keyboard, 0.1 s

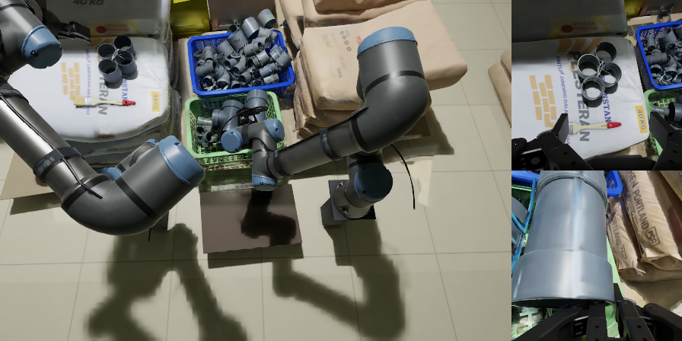R 53 1012 584, 38 71 59, 91 -41 -10, 11. L -521 630 652, -1 87 49, 100 0 1, 88. Camera 1256, 1 93 36, 100 -1 0

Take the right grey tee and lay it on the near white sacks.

R> a2 r16 w4 j2 x11 L> d5 f2 w2 i1 e1 x40
